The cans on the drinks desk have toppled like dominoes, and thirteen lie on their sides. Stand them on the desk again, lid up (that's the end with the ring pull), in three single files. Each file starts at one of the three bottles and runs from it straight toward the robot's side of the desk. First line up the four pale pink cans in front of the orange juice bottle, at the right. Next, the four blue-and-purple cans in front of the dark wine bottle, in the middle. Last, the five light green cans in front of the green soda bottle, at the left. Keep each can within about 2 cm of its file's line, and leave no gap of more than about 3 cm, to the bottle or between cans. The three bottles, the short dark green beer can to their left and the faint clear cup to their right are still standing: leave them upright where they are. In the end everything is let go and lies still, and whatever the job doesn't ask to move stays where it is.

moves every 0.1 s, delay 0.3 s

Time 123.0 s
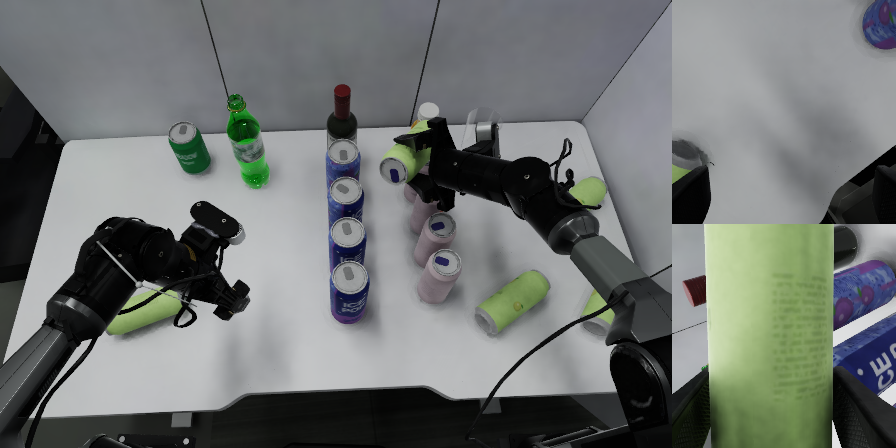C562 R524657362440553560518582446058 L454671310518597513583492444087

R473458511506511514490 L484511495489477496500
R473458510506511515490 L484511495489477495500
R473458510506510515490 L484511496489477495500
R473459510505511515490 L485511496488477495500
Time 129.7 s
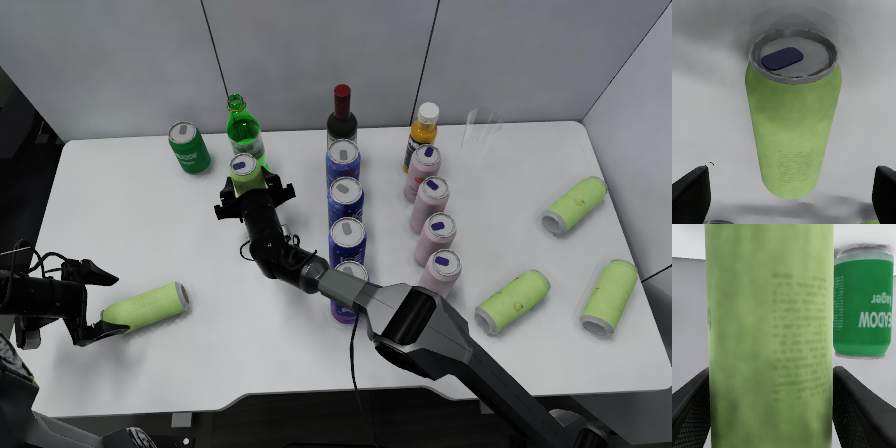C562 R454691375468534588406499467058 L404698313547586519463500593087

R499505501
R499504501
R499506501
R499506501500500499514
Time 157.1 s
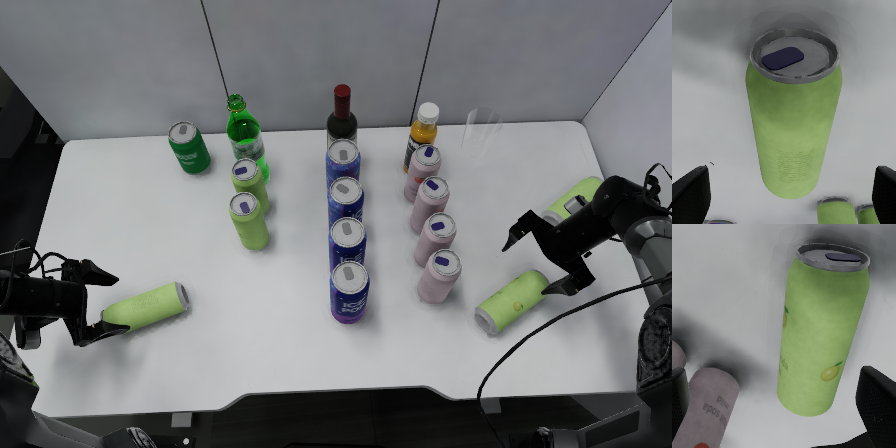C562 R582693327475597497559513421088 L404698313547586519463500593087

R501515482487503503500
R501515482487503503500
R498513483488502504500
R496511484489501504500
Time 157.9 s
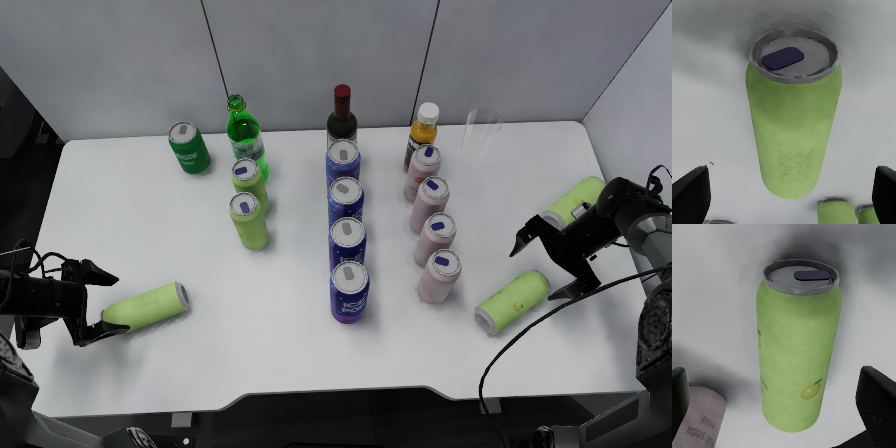C562 R585696326475597492556508418088 L404698313547586519463500593087

R494508486491500503500
R495506489494500502500
R497503493497500501500
R498502497
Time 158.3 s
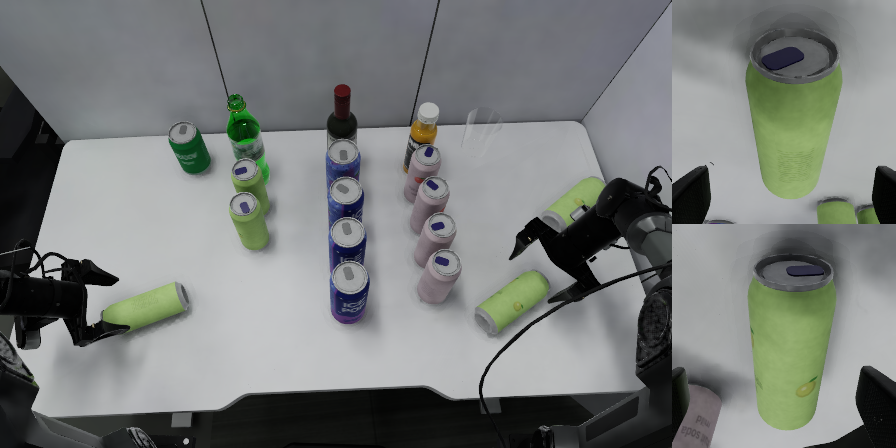C562 R585697324474596488556505417088 L404698313547586519463500593087

hold
hold
hold
R498511498499500500500
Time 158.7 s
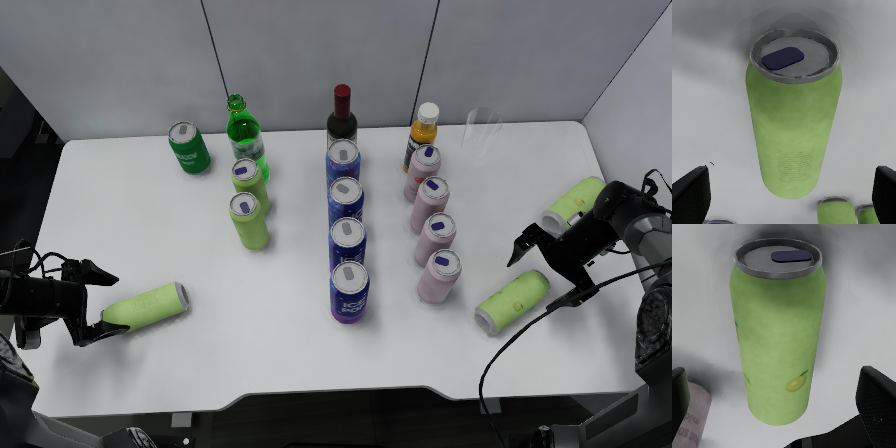C562 R584698322473595485556502417088 L404698313547586519463500593087

R496523497
R495530497498500501500
R495532499
R495526501
R495522502501499501500
R496516503
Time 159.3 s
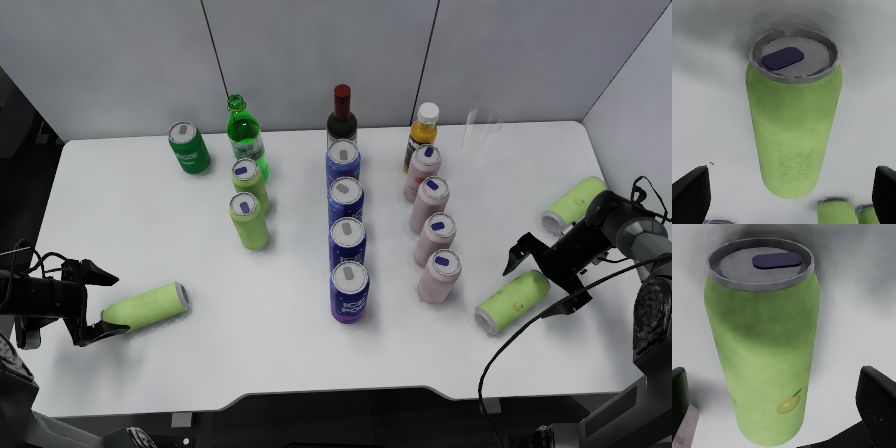C562 R583707320472594481555499416088 L404698313547586519463500593087

R496513503
R497510503501499500500
R497509503
R498506503501499500460
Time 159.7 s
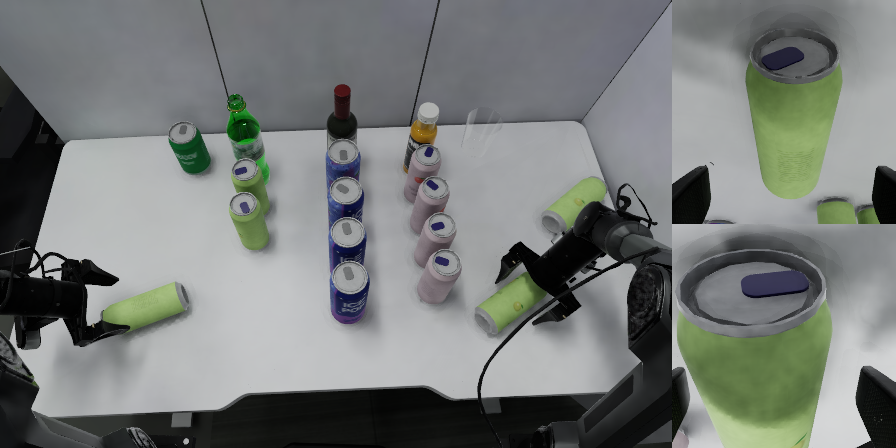C562 R582713319472594480555499416088 L404698313547586519463500593087

R499503503502499500460
R499501503502500500468
R499501503502499500486
R499500503502499500486
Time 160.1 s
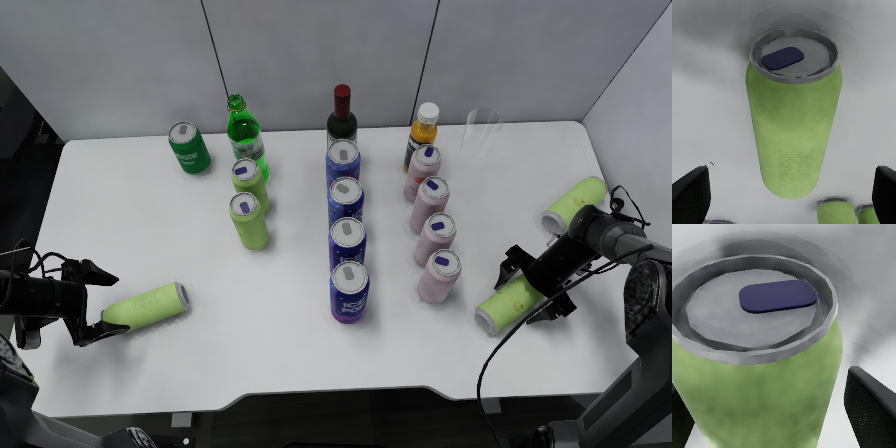C562 R582715319472594479555498417056 L404698313547586519463500593087

R500500503502499500486
R500500503
R500499503
R499493502
R499487501
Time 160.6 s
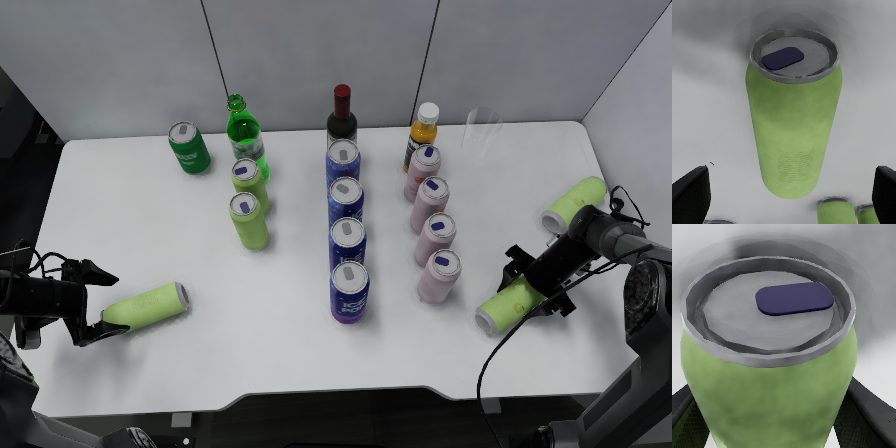C562 R581715319471594479556498417057 L404698313547586519463500593087

R499477501
R500467501
R495461497504496499490
R491458494509491498490
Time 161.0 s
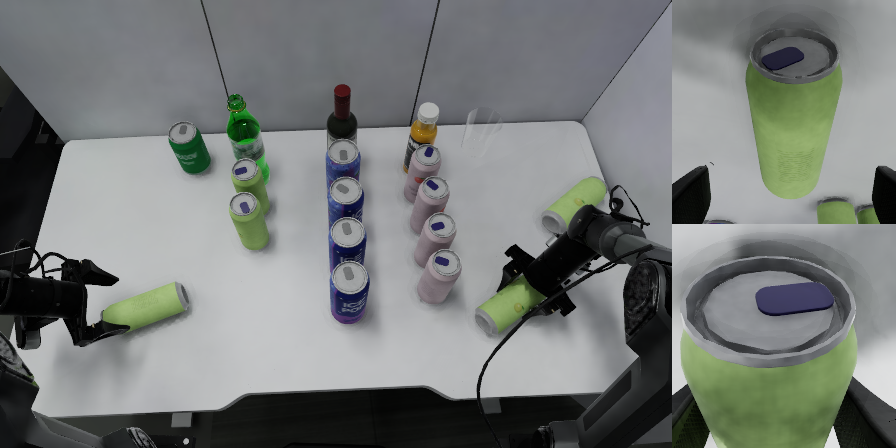C562 R581714319472594480556499417057 L404698313547586519463500593087

R485458491511489498490
R480460486511488499490
R477462484510488500490
R475463484510489501490
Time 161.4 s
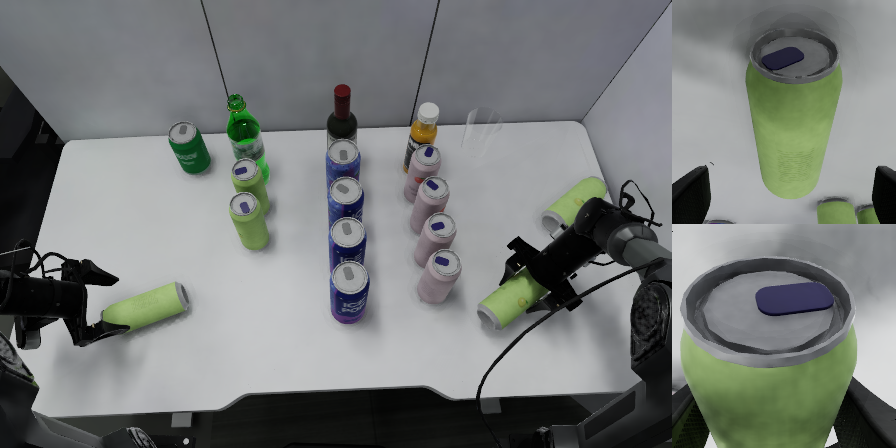C562 R579704319474595485560504420057 L404698313547586519463500593087

R473463486511490502490
R471463487512490503490
R470464488513490504490
R469465489513490505490
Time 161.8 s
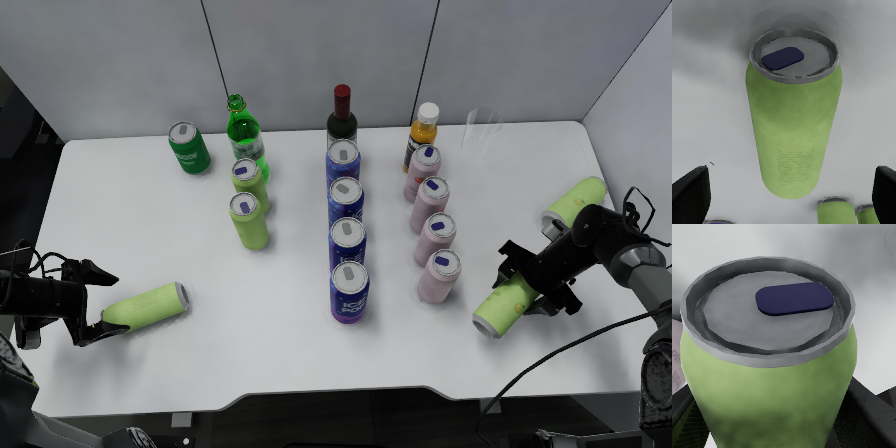C562 R571692314475597495572515432057 L404698313547586519463500593087

R467466490513490506490
R466466492513489506490
R465467493513489507490
R464467494513488507490
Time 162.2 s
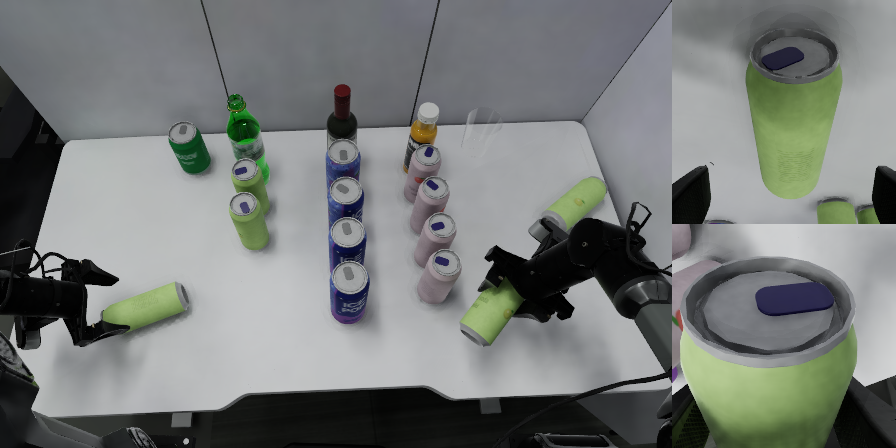C562 R561682310471596505578527444057 L404698313547586519463500593087

R462468496513488508490
R461468498513488509490
R461468501513488509490
R460466505514489510490
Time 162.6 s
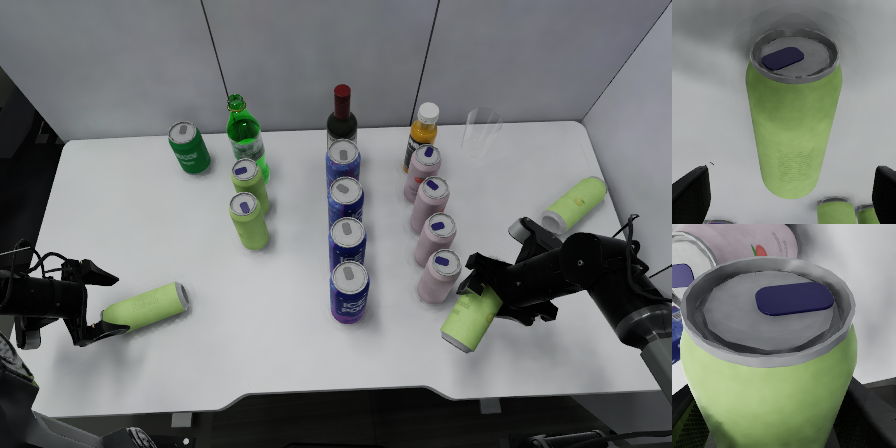C562 R551676308465593511583537457057 L404698313547586519463500593087

R459465508515489510490
R458465509515489511490
R457466510515489511490
R457467511515489511490
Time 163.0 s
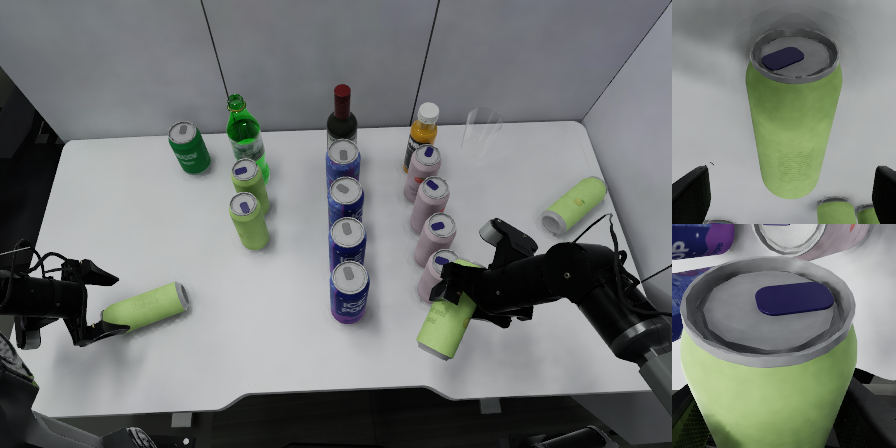C562 R539670305456589513585546473057 L404698313547586519463500593087

R456469513515489510490
R455470514515490510490
R455471516515490510490
R455471516515490510490
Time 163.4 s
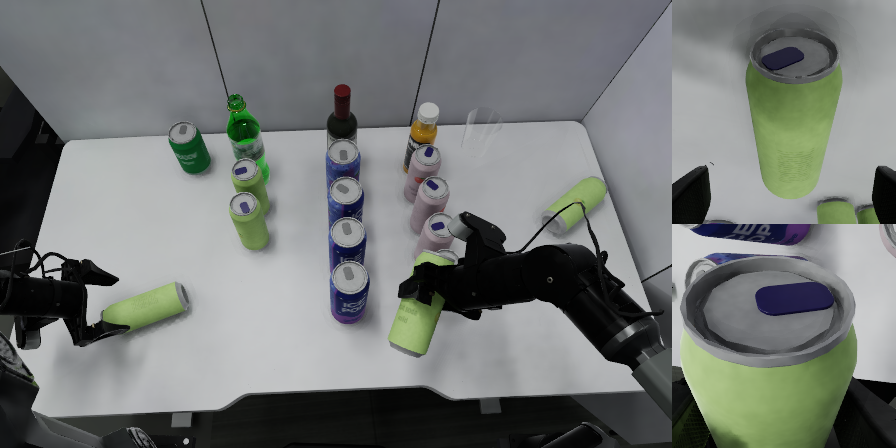C562 R525664306445582516582557494057 L404698313547586519463500593087

R455473517516491509490
R454473518517491509490
R454475519519492509490
R454475520519492509490
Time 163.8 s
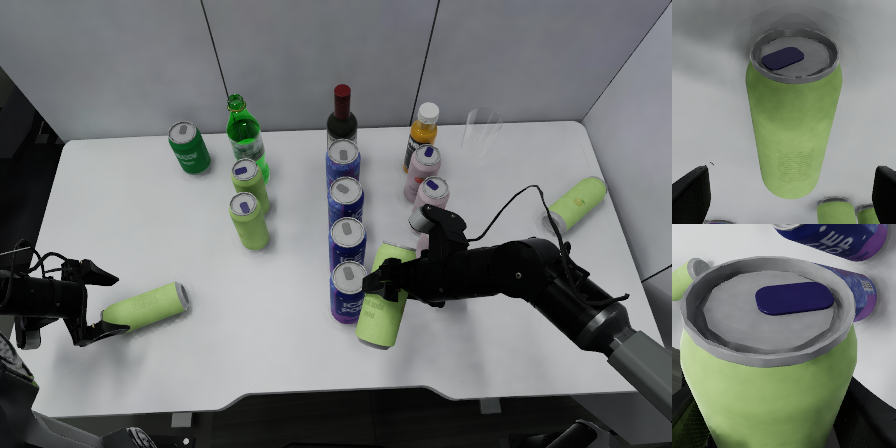C562 R513661308438576517578562510057 L404698313547586519463500593087

R455477520520493508490
R455478521521494508490
R456480522522495507490
R456481523523495506490
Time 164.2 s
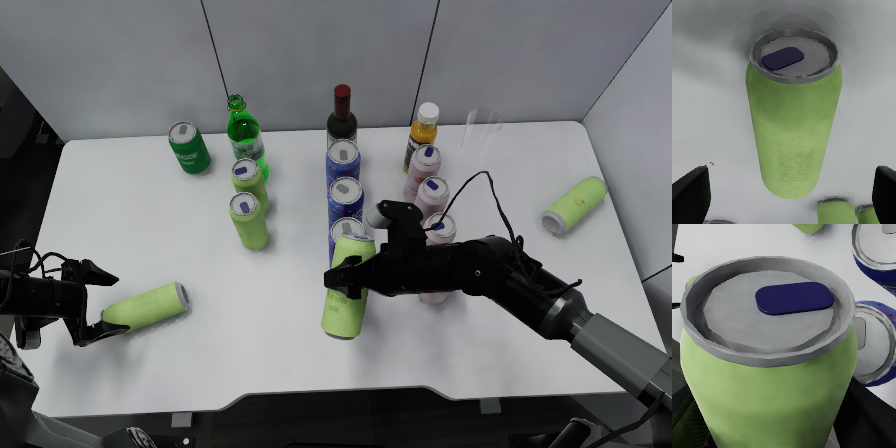C562 R499660311432570520573562529057 L404698313547586519463500593087

R457484524524496505490
R458485525524497505490
R460488526525498504490
R461490526525499503490
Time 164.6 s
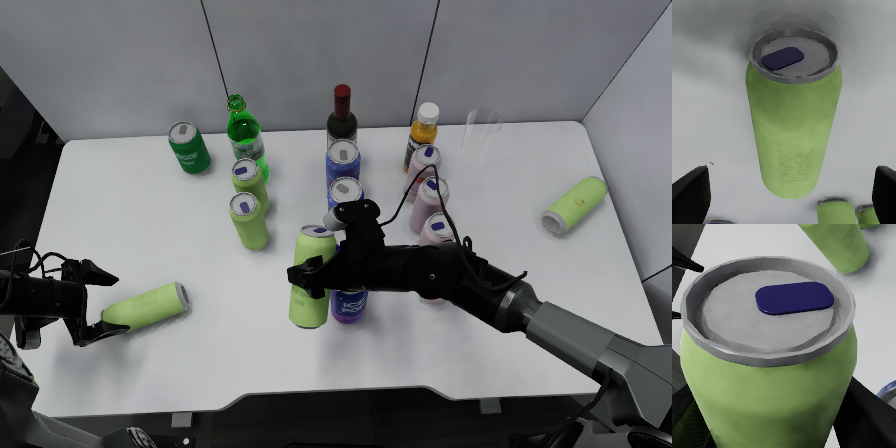C562 R485662315428564526568557547057 L404698313547586519463500593087

R464492527525501502490
R465494527525502501490
R468496527525503500490
R470497527525504500490
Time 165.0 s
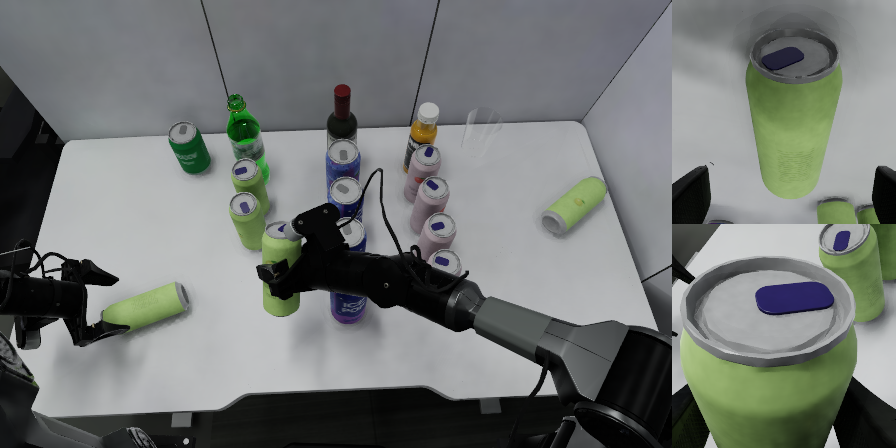C562 R473667320427559536566543562057 L404698313547586519463500593087

R472499528525505499490
R474500528525507500490
R478500528524509501490
R482497526522510502490
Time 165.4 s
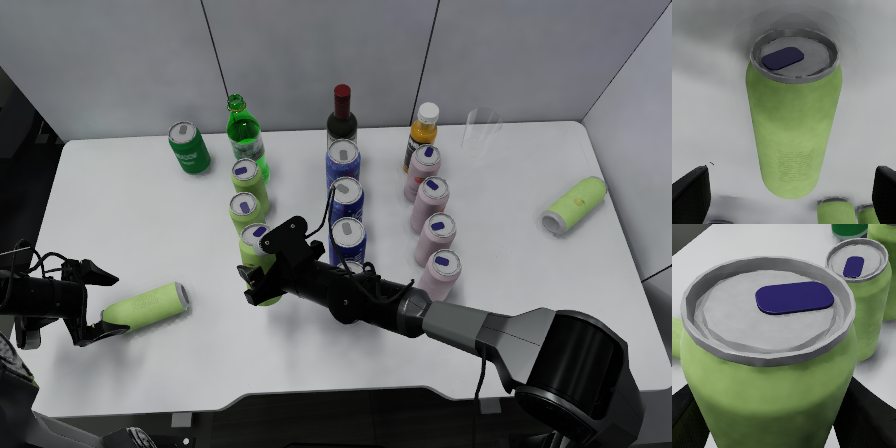C562 R464677326431554548567524570057 L404698313547586519463500593087

R485490522518509504490
R488484521515509506490
R490481520514509508490
R491479519513509509490
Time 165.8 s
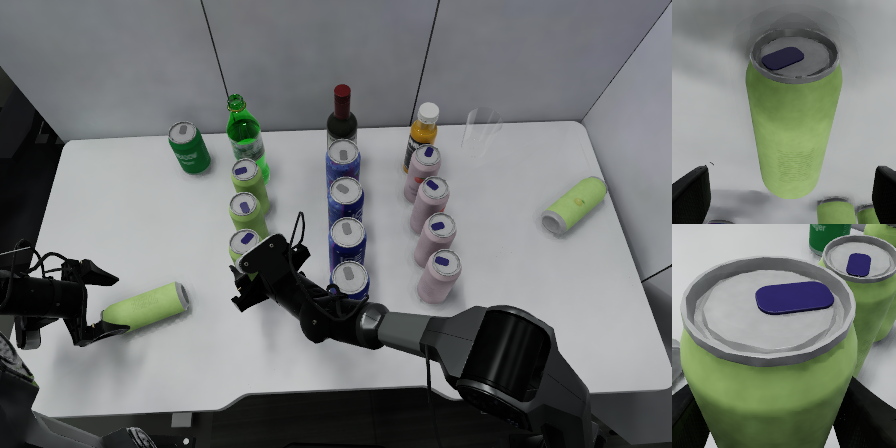C562 R459688331438548562573506568057 L404698313547586519463500593087

R492477517511508509490
R493476515508506509490
R493475513506504508490
R493475512506502508490
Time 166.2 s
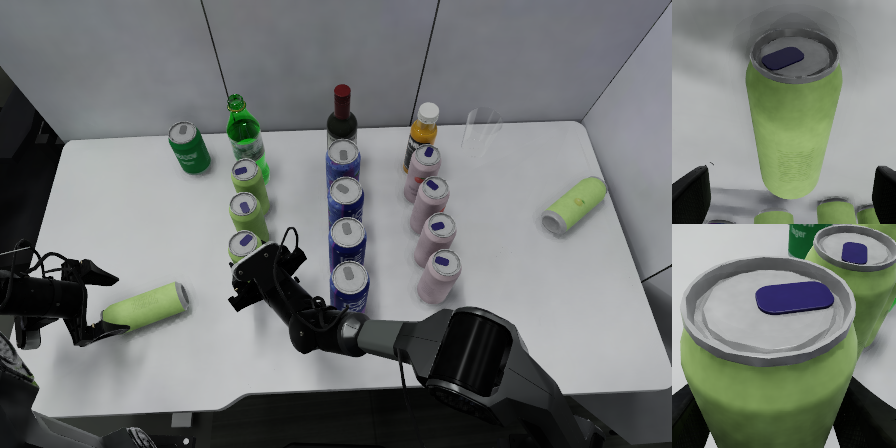C562 R458694335444541571578498563057 L404698313547586519463500593087

R493476512506502508490
R494476513506502508490
R494474512506502508490
R493470512506501508490
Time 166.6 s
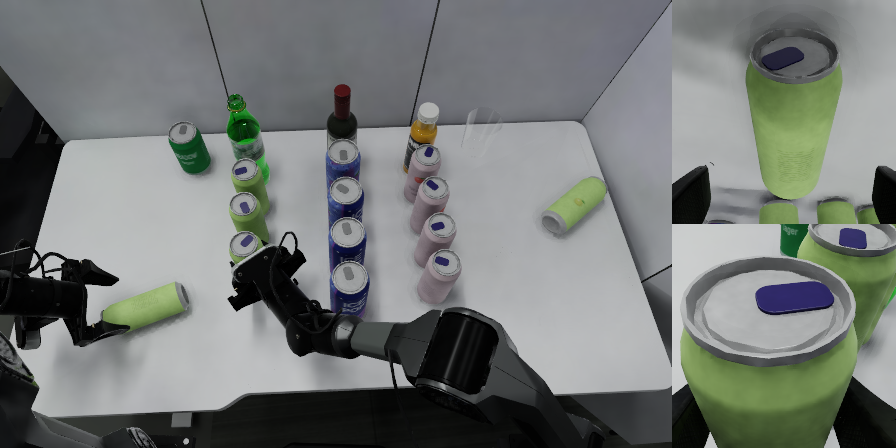C562 R458696336445541573579498561057 L404698313547586519463500593087

R493468511506501508490
R493468511506501507490
R494468511506502507490
R494468511506502507490
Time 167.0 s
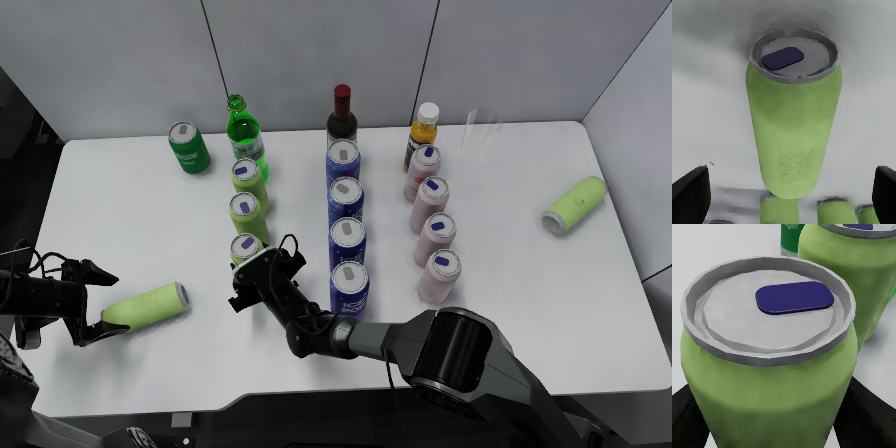C562 R457697336445541573579499561057 L404698313547586519463500593087

R495472509505501506490
R498479506504501504490
R499486503502500503490
R499493501
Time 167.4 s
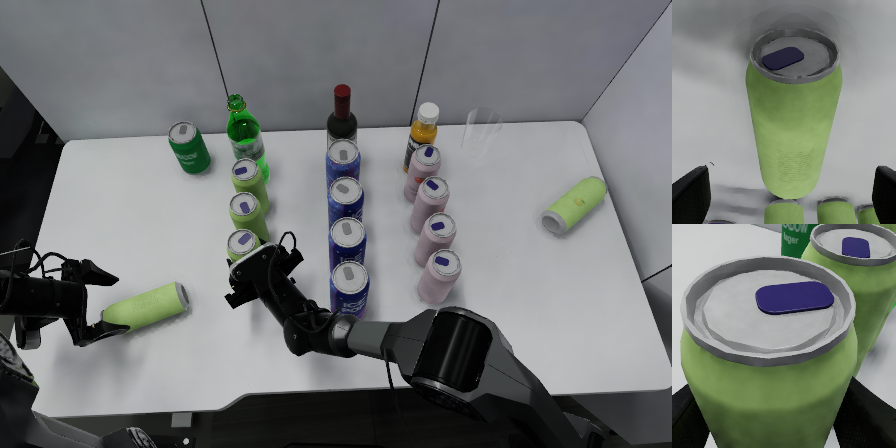C562 R456693338444536574580500560057 L404698313547586519463500593087

R499498500
hold
hold
hold
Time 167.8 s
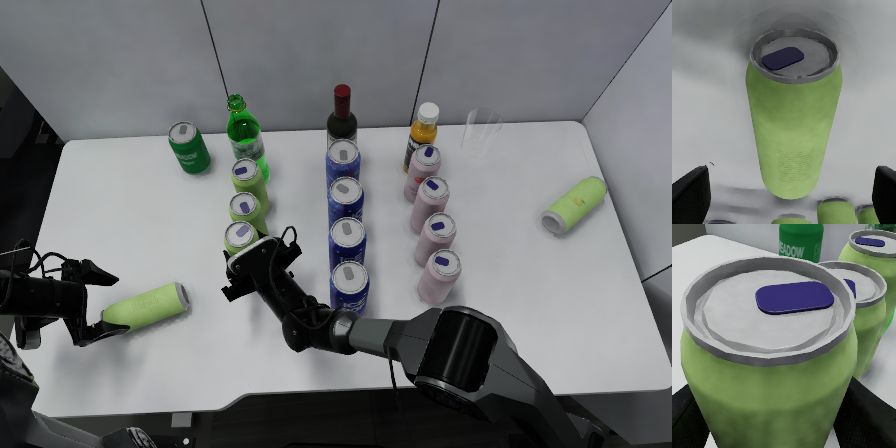C562 R456690339443533575580501560057 L404698313547586519463500593087

R500505500 L503512502
R499510500 L506523503
R499515500499500499490 L508531504
R499520501 L509534505
R499522501 L507530505
R500520501 L506526505
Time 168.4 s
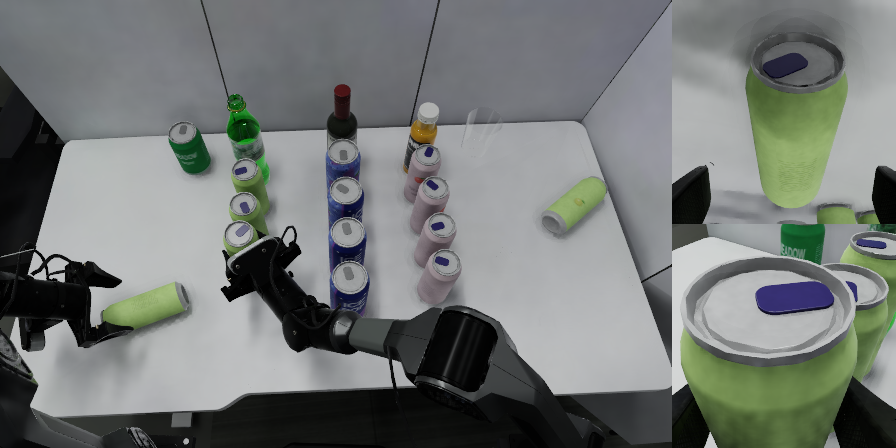C562 R455690339442533575580502561057 L405703313547586519462501593087

R500516501 L505520504
R500513501 L504516503
R500511501 L503513502
R500510501500501498490 L503511502
